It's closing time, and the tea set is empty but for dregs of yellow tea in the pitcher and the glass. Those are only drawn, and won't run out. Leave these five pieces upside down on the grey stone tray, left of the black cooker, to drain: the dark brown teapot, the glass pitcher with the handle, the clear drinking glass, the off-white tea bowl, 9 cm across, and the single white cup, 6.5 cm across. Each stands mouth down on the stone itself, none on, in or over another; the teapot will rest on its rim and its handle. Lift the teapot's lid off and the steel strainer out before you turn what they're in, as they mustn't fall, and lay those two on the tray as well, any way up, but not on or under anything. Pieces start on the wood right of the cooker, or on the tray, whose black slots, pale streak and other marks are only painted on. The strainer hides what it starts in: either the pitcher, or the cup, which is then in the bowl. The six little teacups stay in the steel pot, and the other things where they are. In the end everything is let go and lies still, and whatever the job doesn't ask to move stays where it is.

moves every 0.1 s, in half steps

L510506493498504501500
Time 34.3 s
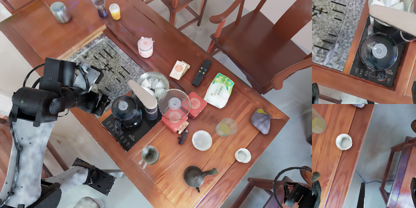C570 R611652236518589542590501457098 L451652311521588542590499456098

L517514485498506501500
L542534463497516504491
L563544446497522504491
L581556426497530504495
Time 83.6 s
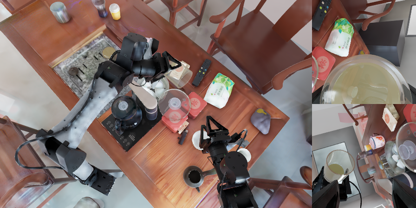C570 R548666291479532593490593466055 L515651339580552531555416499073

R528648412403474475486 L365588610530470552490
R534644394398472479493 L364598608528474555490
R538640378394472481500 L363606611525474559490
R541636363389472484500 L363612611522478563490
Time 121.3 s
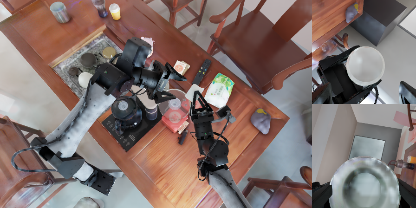C570 R536647312481475595511596527062 L522643314587549497542427555071

hold
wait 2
R500504500
hold
hold
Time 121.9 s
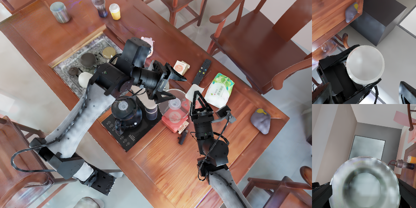C570 R536647312481475595511596527062 L522643314587548498542427554071

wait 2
L509504500
L517508498
L538520499
L556528501
L564532508
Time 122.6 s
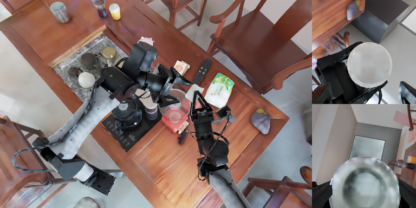C570 R536647312481475595511596527062 L527644310587549496543428554071

L566536516
L549536527501494502500
L534534528501494502500
L520524526501494502500
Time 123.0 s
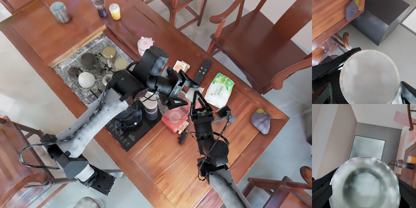C570 R536647312481475595511596527062 L533647310587549496543428554071

L513516522
L512516519
L512516519
L513516516
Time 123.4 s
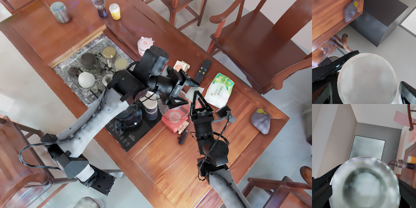C570 R536647312481475595511596527062 L533647311587549498542427554071

L512516514
L507508510500498500472
L503500505502500499472
L500498500502500499485
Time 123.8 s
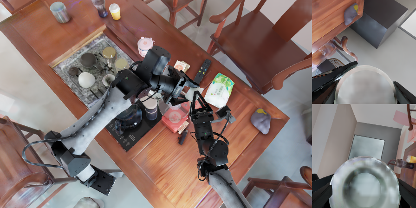C570 R536647312480476595511596527062 L534649313587549499542428555056

L499498498500502500488
L499498498500502500488
L499498498500502500488
R503500501500500500521
R501500502500500500521
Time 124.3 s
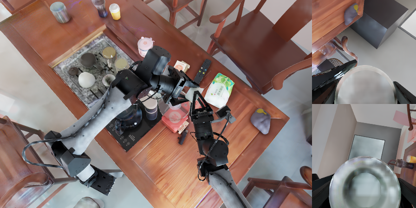C570 R536647312480476595511596527067 L534649313587550499542428555056

R501500502499500498515
L499494498
L499492498
L499492498
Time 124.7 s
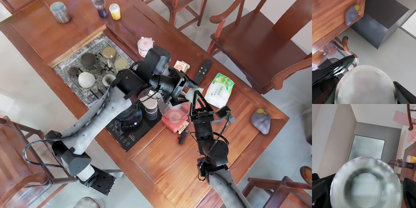C570 R536647312480476595511596527082 L534650313587550498543428555056

R501502497 L499496498
R503502492 L499496498
R508512462 L500496500
R513520433
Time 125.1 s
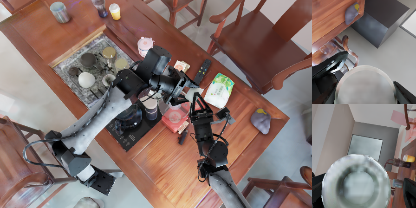C570 R537651310480478595512596525082 L534650313586550497543428555056

R524512419498502492500 L498498501
R528502421497502486500 L499492503
R536496446489504470500 L479496513511496499490
R543498465478504455500 L459502521520494504490
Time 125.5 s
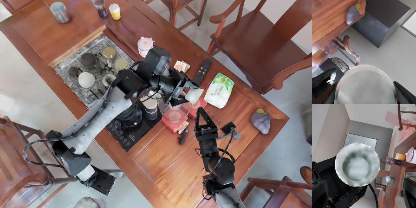C570 R541652299480483596520596521082 L534650313586550497544428554056

R557508476466504441500 L413508537535490512490
R565526474457504432500 L373510555549486518490
R568534466451502428500 L343506565564482524490
R571538458447500426500 L329508565571482529490
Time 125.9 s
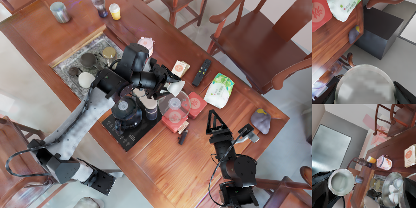C570 R553652295483506598549587503082 L516650322583554516544420540056

R575540445445496427500 L326522563572482536490
R581542435441494427500 L325532561570482541490
R587544419437492428500 L327546562566484547490
R589544406434492430500 L331552564564484553490
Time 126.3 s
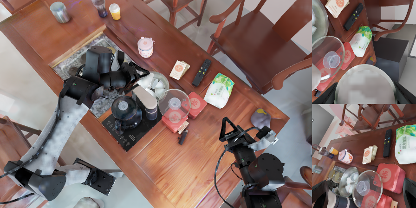C570 R569655287492535593576563482082 L488654331570558541555419520056

R591544387430490432500 L339568563557488556490
R592542376427488434500 L344582560552490559490
R593536368424484437500 L353598555542492562490
R590532363421484441500 L359606553537494564490
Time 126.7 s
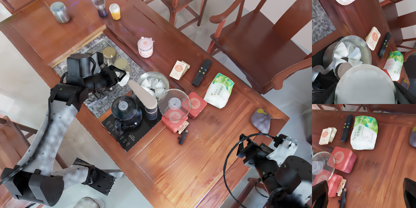C570 R585657273506563577591529470082 L464668339551564557574433509056

R573528378429484453500 L366614549530498565490
R555532396436486462500 L370620549525500563490
R530532427454490476500 L376636547518500563490
R515524450469494487500 L380648542513502563490
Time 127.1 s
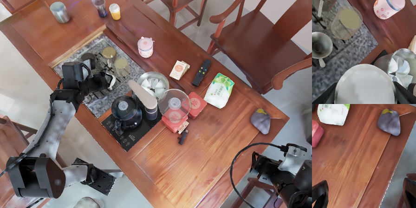C570 R593660260514579559596504471082 L445688345532571563589455505056

R505510470483496493500 L385652533509502563490
R505500484492500497500 L386648532509504563490
R506494490 L393636527508504561490
R507492492 L399628521507504559490
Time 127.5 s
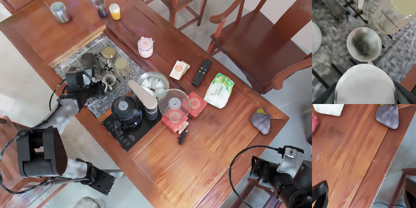C570 R593662258515582555596501473082 L431710348517577562597477502056

R504494494 L419604516508504547490
R503498496 L436584512508502538490
L457564508507500528490
L470556504507498519490
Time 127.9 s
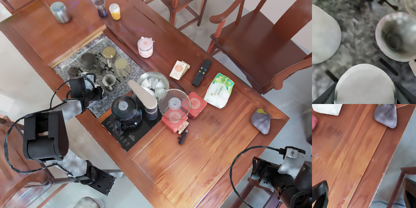C570 R594661257515582555596500472082 L423726350505578563600495499056

L478548500504498513490
L481542494502496508490
L482530491501496506490
L483520488499494507490
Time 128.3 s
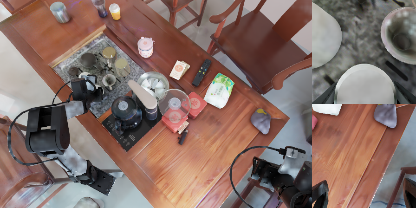C570 R594661257515582555596500472082 L422730352504576565600497498056

L485518487498494505490
L487520484496494504490
L487522482496494504490
L488522481494494505490
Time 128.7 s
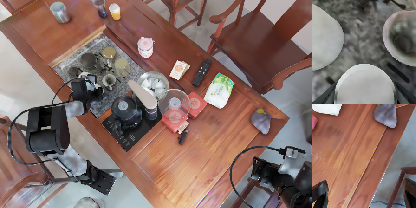C570 R594661257515582555596500472082 L421730351502575566600498498056

L489520483495496503490
L492512488
L495506494
hold
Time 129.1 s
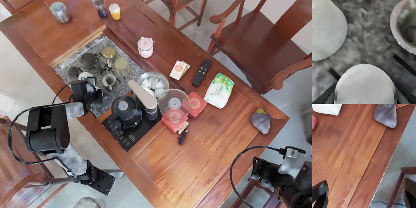C570 R594661257515582555596500472082 L420732350501577564600499500056

hold
hold
hold
hold
L500500500498500501515
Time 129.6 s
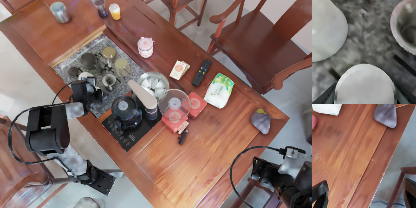C570 R594661257515582555596500472082 L420732350500577564600500500057

L500500500498500501515
L500500500500500500512
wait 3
L501488493
L501474488
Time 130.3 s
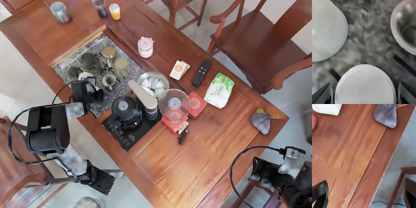C570 R594661257515582555596500472082 L420732350500576564600500500070

L501446475498500501500
L502418463
L504406462494500501500
L505418462487502502500
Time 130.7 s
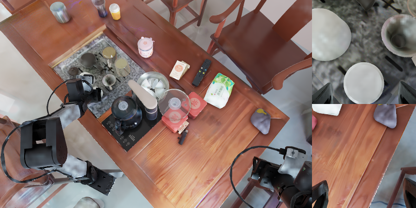C570 R594661257516582555596501472082 L421720347500575566600500500070

L517420458478502500500
L530408458473504500500
L550386453475506499500
L569378445475506499500
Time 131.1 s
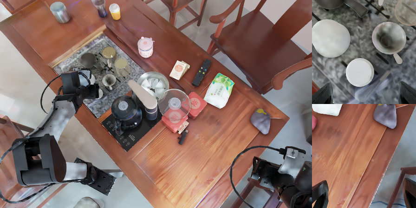C570 R594661257516582555596501472082 L424704344501580560600502497070

L571396436474504497500
L562414431474500497500
L539444436476496496500
L524460445479494497500
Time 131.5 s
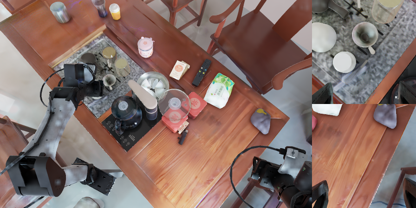C570 R594661257516582555596501472082 L434690339504584554600500493070

L511476459486494498500
L508482471493496499500
L505484479
L506480486
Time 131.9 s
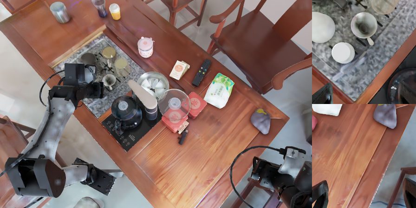C570 R594661257516582555596501472082 L434690336503587549600500494070

L507480487
L506480490
L505482493
L503488496
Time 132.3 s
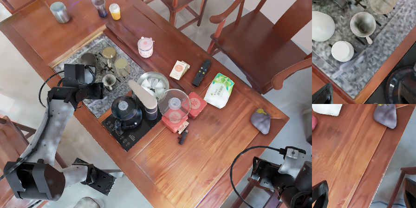C570 R594661257516582555596501472082 L435688334503587550600500494070

L502492499
L501496502
L501496502
hold
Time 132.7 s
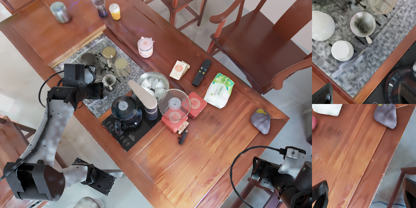C570 R594661257516582555596501472082 L435688334503587550600500495070

hold
hold
hold
hold
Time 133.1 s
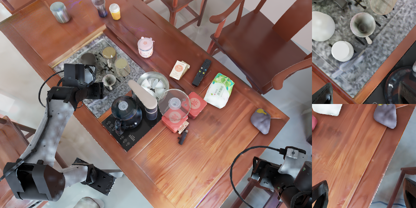C570 R594661257516582555596501472082 L435688334503587550600500495070

hold
hold
hold
hold
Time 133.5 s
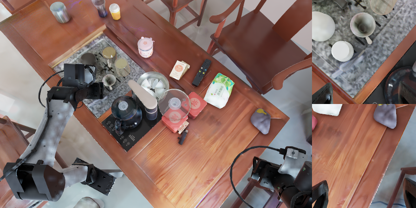C570 R594661257516582555596501472082 L435688334503587550600500495070

hold
hold
hold
hold
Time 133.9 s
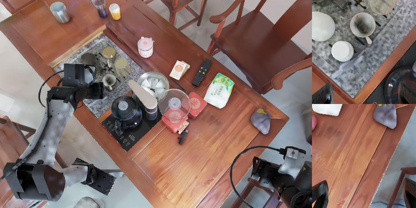C570 R594661257516582555596501472082 L435688334503587550600500495070

done
